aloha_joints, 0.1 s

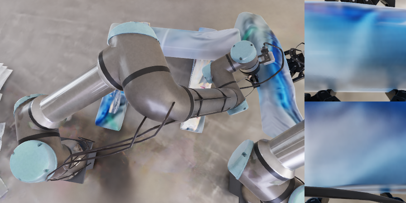R joints 55 -51 98 -108 -70 33, 540 -483 137, -17 55 -82, 96 29 0, 88. L joints 27 -28 68 -164 -96 -171, 509 -379 144, 16 -54 -83, -96 -29 0, 87. Camera 80 34 937, 27 6 -96, 15 -99 -2
[0.472, -0.482, 1.184, -2.865, -1.670, -2.991, 1.00, 0.956, -0.883, 1.708, -1.892, -1.216, 0.575, 1.00]

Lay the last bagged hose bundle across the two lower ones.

[0.496, -0.632, 1.164, -2.709, -1.747, -2.877, 1.00, 0.934, -1.084, 1.731, -1.729, -1.164, 0.647, 1.00]
